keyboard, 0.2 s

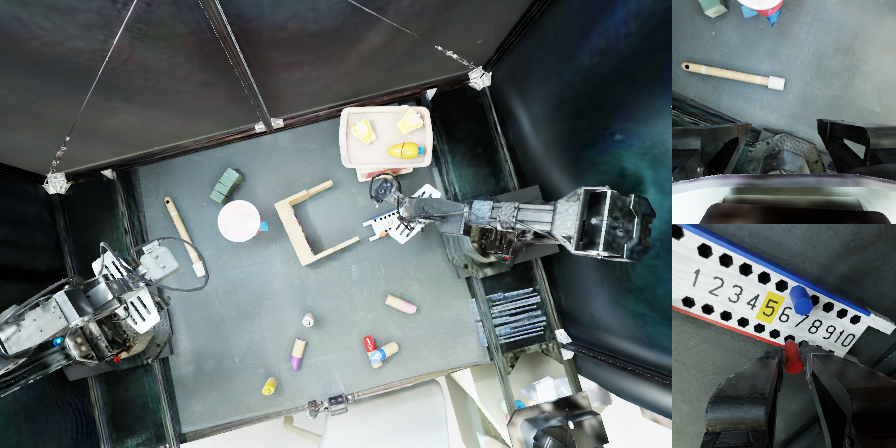R 199 963 103, 8 100 4, 62 -8 78, 8. L -359 750 -55, 7 99 7, 61 1 -79, 60. Camera 1002, 0 100 9, 100 0 0

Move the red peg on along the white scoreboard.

R> f3 x8
